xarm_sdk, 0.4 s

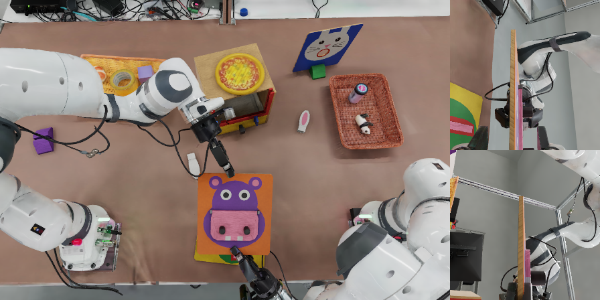R -93 -1 169, 69 63 37, -47 0 88, 6. L 120 13 281, -78 -48 -39, -45 0 89, 44. Camera -98 23 1034, 35 0 -94, -1 -100 -1
right.set_servo_cartesian([-93.2, -0.7, 169.2, 67.5, 17.0, 125.4])
right.set_gripper_position(61)
left.set_servo_cartesian([119.6, 13.0, 280.8, 113.8, -12.3, -63.8])
left.set_gripper_position(447)

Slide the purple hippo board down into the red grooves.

right.set_gripper_position(2)
left.set_servo_cartesian([105.9, 2.9, 271.1, 114.7, -12.6, -63.9])
left.set_gripper_position(449)
